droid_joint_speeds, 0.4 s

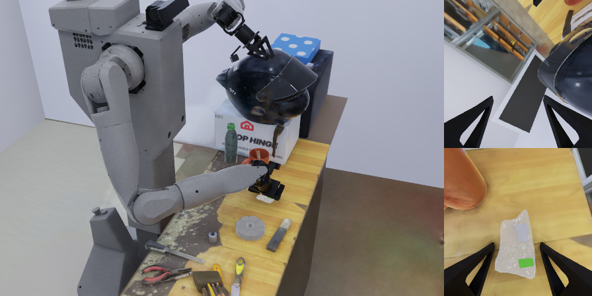R joints -23 -22 53 92 9 -47 48, 485 88 14, 9 50 -86, 98 -18 0, 84. L joints 77 77 -55 -149 -30 18 86, 415 223 535, 78 1 -62, -40 78 -49, 89. Camera 855 -1446 1308, -29 77 -56, 94 35 0

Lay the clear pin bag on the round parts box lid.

[0.04, 0.03, -0.05, 0.00, 0.09, 0.00, 0.06, 0.31, 0.00, 0.00, 0.00, 0.00, 0.00, 0.00, 0.00, 0.02]
